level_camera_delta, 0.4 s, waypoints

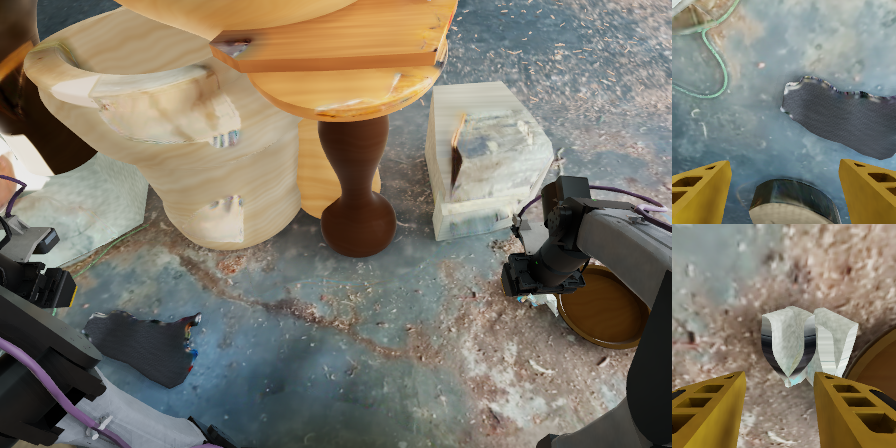R 295 662 294, 0 100 9, 100 0 4, 43. L -522 541 247, -11 99 7, 99 11 2, 70. Camera 712, -6 82 56, 100 8 0

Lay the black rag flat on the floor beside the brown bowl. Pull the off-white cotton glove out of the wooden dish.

R501512502500502491501 L500500500501500500501
